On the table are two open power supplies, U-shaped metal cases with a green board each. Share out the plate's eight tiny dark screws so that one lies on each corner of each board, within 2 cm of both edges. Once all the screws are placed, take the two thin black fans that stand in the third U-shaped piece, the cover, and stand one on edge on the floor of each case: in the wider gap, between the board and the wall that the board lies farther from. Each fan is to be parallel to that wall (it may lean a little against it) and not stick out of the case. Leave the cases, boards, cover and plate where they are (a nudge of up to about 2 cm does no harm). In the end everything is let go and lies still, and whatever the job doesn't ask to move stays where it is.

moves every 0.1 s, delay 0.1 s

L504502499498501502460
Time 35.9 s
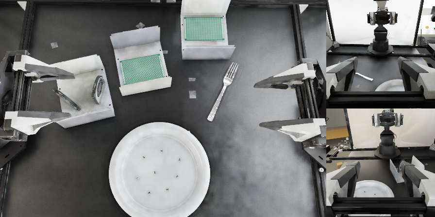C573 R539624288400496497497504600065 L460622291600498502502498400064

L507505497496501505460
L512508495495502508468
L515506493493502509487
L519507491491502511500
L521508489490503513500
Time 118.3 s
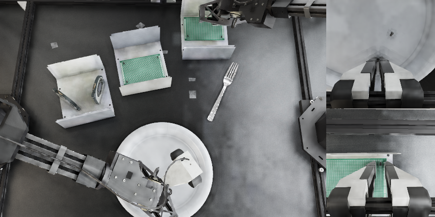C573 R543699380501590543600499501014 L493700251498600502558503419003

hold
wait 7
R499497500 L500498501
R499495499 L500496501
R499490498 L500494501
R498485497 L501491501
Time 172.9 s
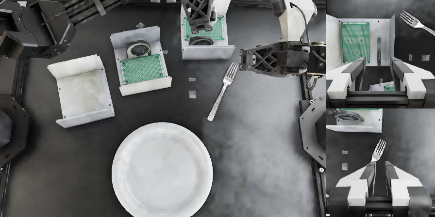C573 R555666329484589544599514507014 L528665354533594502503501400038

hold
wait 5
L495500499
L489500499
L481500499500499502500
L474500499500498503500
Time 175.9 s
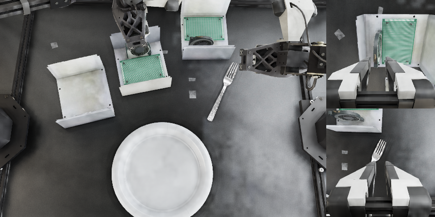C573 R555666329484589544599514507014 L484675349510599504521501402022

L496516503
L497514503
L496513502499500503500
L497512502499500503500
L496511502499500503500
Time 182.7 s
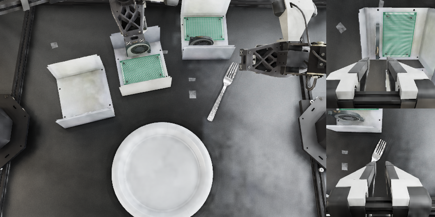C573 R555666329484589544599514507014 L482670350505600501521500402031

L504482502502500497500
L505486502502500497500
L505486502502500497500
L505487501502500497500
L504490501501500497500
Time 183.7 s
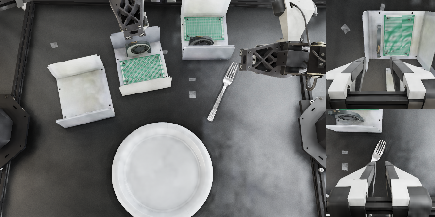C573 R555666329484589544599514507014 L483665351508600503522501402038

hold
hold
hold
hold
hold
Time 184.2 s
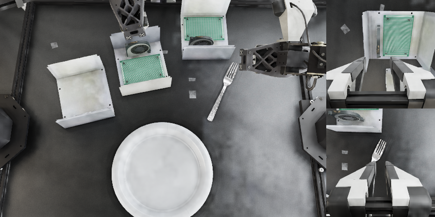C573 R555666329484589544599514507014 L483665350508600503522501402038

hold
hold
hold
hold
hold
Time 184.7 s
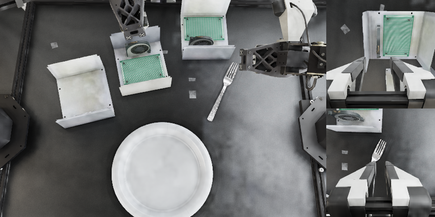C573 R555666329484589544599514507014 L483665350508600503522501402038

done
